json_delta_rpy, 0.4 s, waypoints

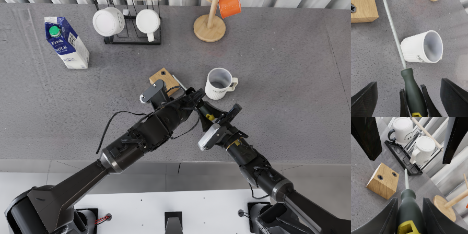R 309 -102 143, 84 52 -17, 50 -60 63, 27. L 312 -46 188, 56 -41 -72, 33 -69 65, 68. Camera 66 1 789, 33 -2 -94, -3 -100 1

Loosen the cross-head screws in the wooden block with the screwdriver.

{"right": {"position": {"x": -2.6, "y": -31.1, "z": 7.3}, "rotation": {"roll": 35.0, "pitch": 19.0, "yaw": -1.8}, "grip": 0.00}, "left": {"position": {"x": 52.0, "y": 60.2, "z": -27.1}, "rotation": {"roll": 21.8, "pitch": -26.2, "yaw": -25.5}, "grip": 0.81}}
